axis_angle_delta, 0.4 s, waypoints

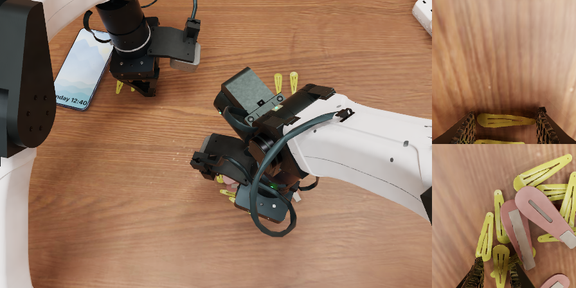R 240 -30 26, 5 17 -98, 96 -28 0, 21. L 441 159 15, -1 -6 -100, -100 -3 1, 44. Camera -6 -24 699, 44 8 -90, 7 -100 -6

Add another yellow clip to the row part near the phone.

right position: 0.0 0.0 0.0; rotation: -0.95 0.27 -0.14 0.4; gripper: 2.0
left position: 0.0 -0.2 0.1; rotation: 0.03 1.00 0.02 0.5; gripper: 5.9
